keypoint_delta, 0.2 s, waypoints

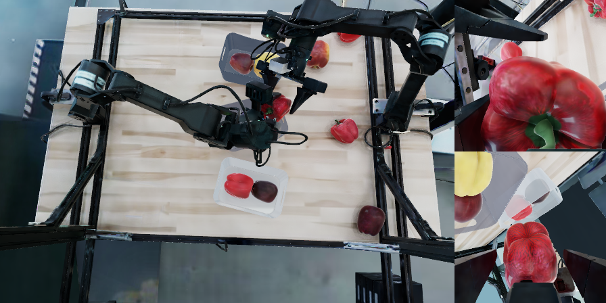R 132 759 292, -31 50 -81, 70 -46 -55, 80. L 121 763 285, 70 44 56, 0 79 -62, 64. Camera 959, 0 98 21, 100 0 0

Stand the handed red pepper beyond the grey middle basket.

R500500500497502502504498497 L475494476497473521499538472
